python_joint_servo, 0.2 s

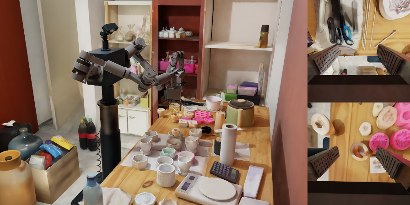R joints -18 100 47 -53 62 84 -35, 419 114 98, -4 30 -95, 99 11 -1, 80. L joints 43 92 -98 -107 -22 150 -27, 372 441 113, -2 2 -100, -1 -100 -2, 81. Camera 932 -1741 851, -32 88 -34, 94 34 0
right.servo_j([-0.308, 1.749, 0.827, -0.927, 1.082, 1.458, -0.610])
right.gripper.move(0.080)
left.servo_j([0.757, 1.597, -1.711, -1.873, -0.381, 2.618, -0.479])
left.gripper.move(0.081)

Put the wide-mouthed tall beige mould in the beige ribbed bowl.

right.servo_j([-0.306, 1.749, 0.828, -0.924, 1.083, 1.458, -0.613])
right.gripper.move(0.081)
